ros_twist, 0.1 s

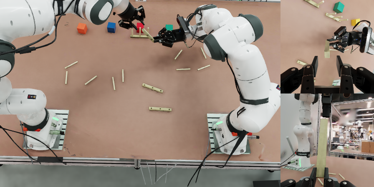R 447 -89 211, -33 93 13, 94 33 0, 17. L 417 5 358, 17 -47 -87, 29 -82 50, 40. Camera -315 0 1169, 40 -1 -91, 2 -100 2

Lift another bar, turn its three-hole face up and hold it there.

right_twist: {linear: {x: 0.000, y: 0.000, z: 0.000}, angular: {x: 0.00, y: 0.00, z: 0.00}}
right_gripper: {position: 0.000}
left_twist: {linear: {x: 0.008, y: -0.040, z: -0.064}, angular: {x: 0.00, y: 0.00, z: 0.00}}
left_gripper: {position: 0.041}
